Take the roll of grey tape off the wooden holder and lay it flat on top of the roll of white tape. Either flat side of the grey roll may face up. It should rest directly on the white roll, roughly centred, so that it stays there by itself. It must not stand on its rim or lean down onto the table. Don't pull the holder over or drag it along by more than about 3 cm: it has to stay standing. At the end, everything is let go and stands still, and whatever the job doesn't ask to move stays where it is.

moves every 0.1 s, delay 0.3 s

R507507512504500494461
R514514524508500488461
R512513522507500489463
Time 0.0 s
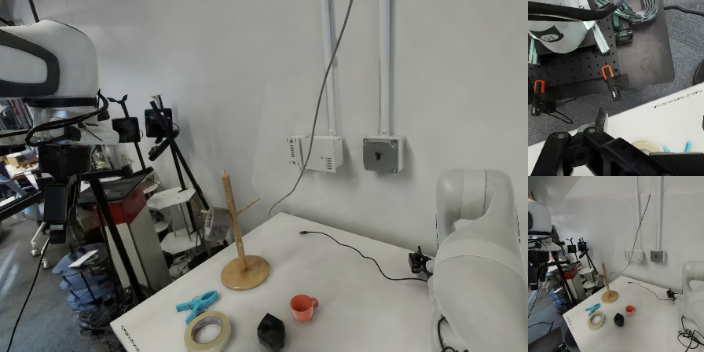C520 R401557358473594481457506590088e350478275

R513516525509500486473
R517517529511500483483
R514513522509501486493
R514514523509501485500
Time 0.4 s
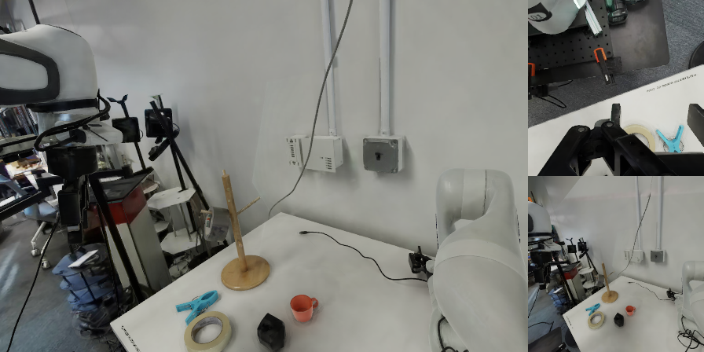C520 R405560365482598488457503590056e350479275

R517515527511501483500
R514512522509501485500
R515514523509501484500
R519515527511502482500
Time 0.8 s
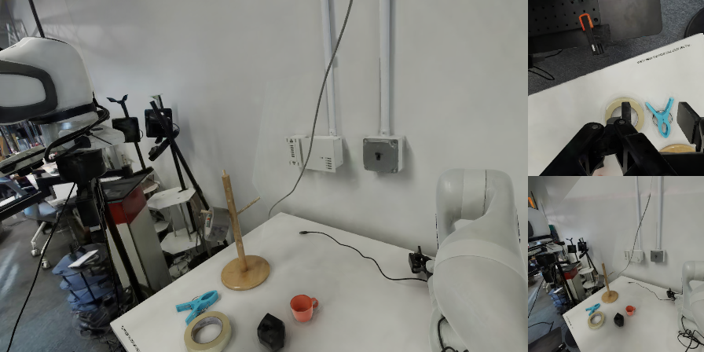C520 R409565374496600498456500590048e348479275

R516511520509502485500
R518514521509501484500
R523514525510501482500
R520511520508502485500
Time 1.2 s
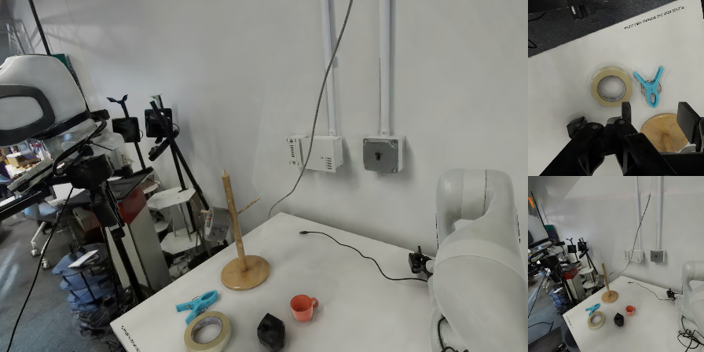C520 R413570382510599509456497590048e346480276

R522514522508502484500
R524515528510501483500
R521512523507501486500
R521516525508501485500
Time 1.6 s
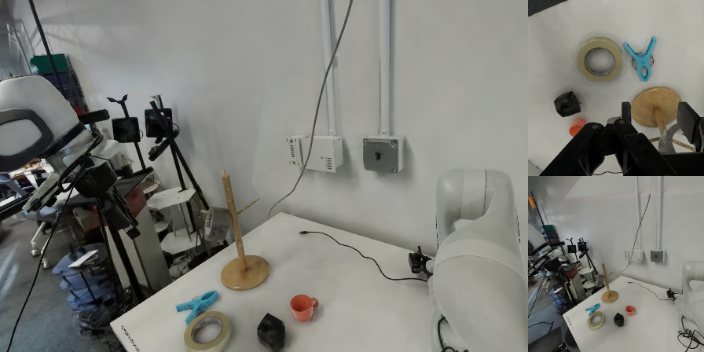C520 R417574389524595518455494589048e344480278

R524516530510501483500
R520513524508501487500
R520516526509501486500
R522516531510501484500
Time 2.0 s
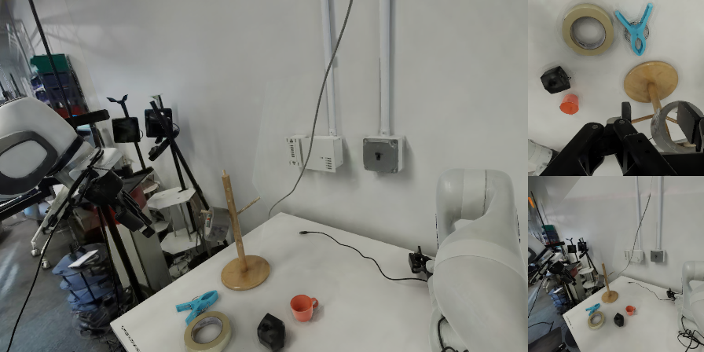C520 R422578398539588528454493588048e343480285

R518512525508501487500
R518514524508501487500
R518511525509500488500
R518510525509500487500
